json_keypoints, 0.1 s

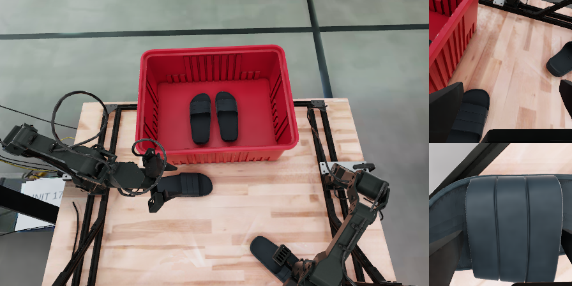R -304 -247 53, 7 8 -99, 67 74 10, 79. L -63 117 278, 11 -81 -58, -96 -24 16, 80. Camera -299 1 1033, 43 0 -90, -2 -100 -1
{"right": {"points": [-311.8, -257.2, 172.3, -336.9, -283.7, 47.8, -271.0, -211.1, 58.1]}, "left": {"points": [-75.3, 214.3, 347.2, -110.2, 105.1, 286.2, -14.9, 129.1, 269.9]}}

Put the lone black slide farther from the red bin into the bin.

{"right": {"points": [-312.1, -256.3, 168.4, -336.8, -282.0, 44.2, -272.7, -211.5, 53.8]}, "left": {"points": [-75.4, 214.3, 347.2, -110.3, 105.0, 286.1, -14.8, 129.1, 269.9]}}
